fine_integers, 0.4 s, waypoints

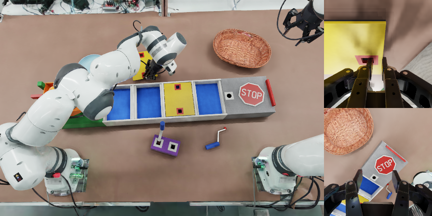R 446 -504 390, -1 0 -100, -76 -65 1, 57. L 488 128 29, -9 56 -82, -98 -18 -2, 15. Camera -80 9 1036, 34 2 -94, -1 -100 -2
44643,-50394,39034,28514,-13129,-120,5728,48807,12811,2856,-20563,17049,6227,1461

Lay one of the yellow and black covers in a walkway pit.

44645,-50391,39040,28525,-13107,-117,5810,45107,14451,12701,-20255,17441,6375,12
